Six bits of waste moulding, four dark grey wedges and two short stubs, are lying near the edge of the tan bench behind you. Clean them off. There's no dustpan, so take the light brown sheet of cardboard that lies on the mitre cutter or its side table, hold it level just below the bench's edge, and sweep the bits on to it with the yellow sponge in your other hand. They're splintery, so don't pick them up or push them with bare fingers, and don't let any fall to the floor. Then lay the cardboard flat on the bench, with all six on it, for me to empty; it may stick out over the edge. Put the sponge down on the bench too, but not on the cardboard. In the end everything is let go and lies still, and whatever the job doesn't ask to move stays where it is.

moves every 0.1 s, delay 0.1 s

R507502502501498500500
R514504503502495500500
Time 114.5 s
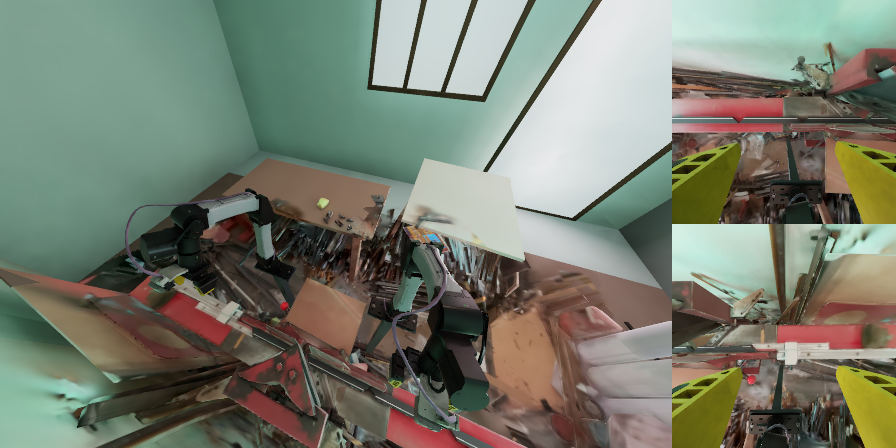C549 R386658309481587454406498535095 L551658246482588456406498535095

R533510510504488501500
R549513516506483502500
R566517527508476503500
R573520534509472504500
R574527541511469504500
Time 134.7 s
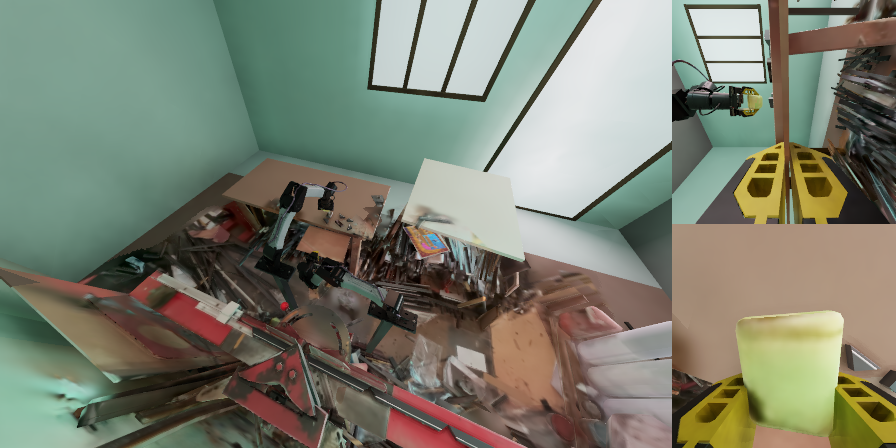C549 R485737488498591542600503497049 L474763418536501593502600498002

R511488507504501497490 L504499501501502502499
R508491506503501498490 L502499500
R506494504502501498490
R505496502
R504498501
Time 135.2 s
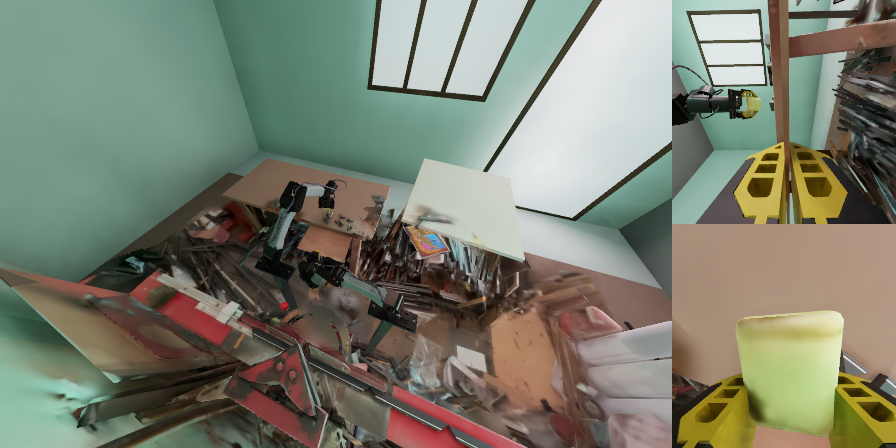C549 R486735490500590545600502497049 L476762419537501593501600499002

R503498500
R503499500
hold
hold
hold
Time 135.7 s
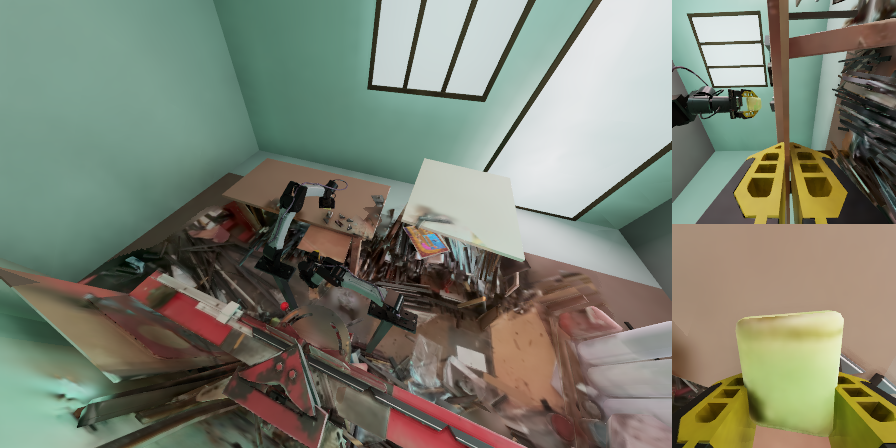C549 R487734490501589545600501496049 L476762419538501593500600499002

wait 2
R500501505 L500501499
R500502509501499500490 L500501497
R501507521502498500490 L499503494
R499516529501498501490 L500504491
R498525539501497502490 L499507489500499500499
R493529545501496503490 L499509487
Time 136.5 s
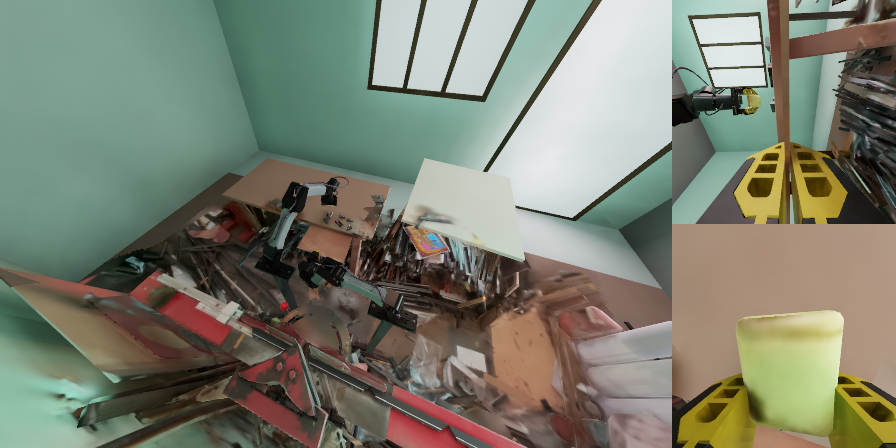C549 R492733497504587550600498496049 L476762418538500592500600500002

R489530540500496503490 L500510491
R487531532500497504490 L502512494
R487533517498498505490 L504512501
R488534508498498505490 L506512506
R488534502497499505490 L507512513
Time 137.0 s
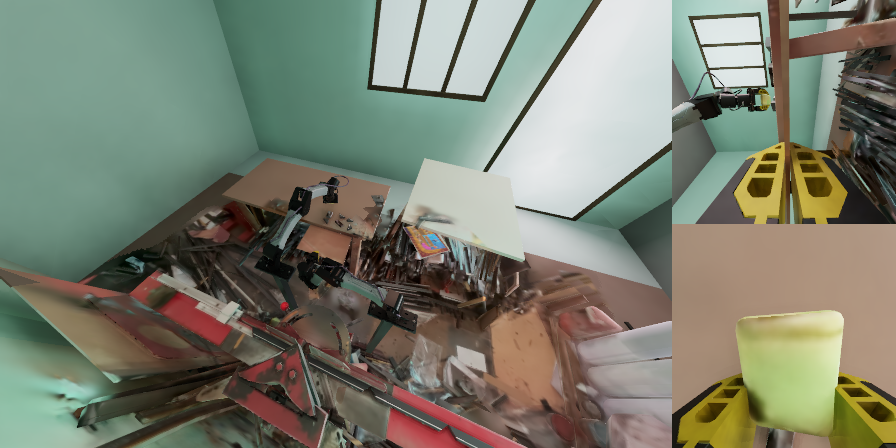C549 R493743512503585553600497499049 L475762417538500592499600500002

R488533500498498504490 L508512519
R489527502499498503490 L510512527
R490522503500498503490 L511512530
R489519502500498503490 L511512532
R489517501499498503490 L510512533499497498499
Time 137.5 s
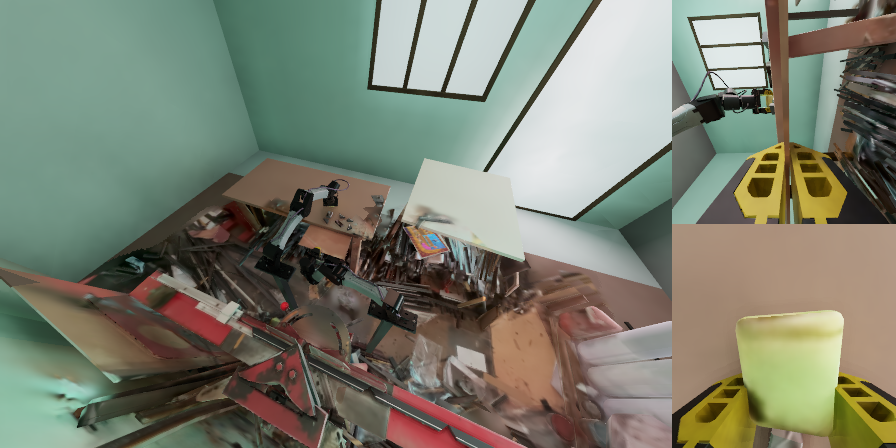C549 R493748512503585552600498499049 L478762426539500592499600500002

R488515500499498503523 L508512530499497498499
R488515499499498503523 L507512527499497499499
R488514501498498503517 L504512519499497499499
R488514501498498504500 L502513512499497499499
R488511503498498504500 L501513505
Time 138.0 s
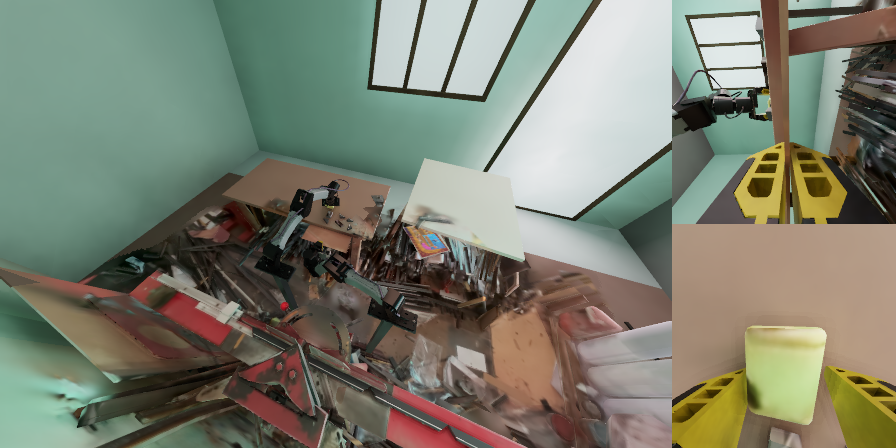C549 R493749513503585553600497499071 L481762438539500592499600500002

R490505505498499503500 L501513501
R491500506498499503500 L501513499
R491499505498499503500 L501513499
R490504502498499503493 L501513499
R489509498497499503493 L502512499
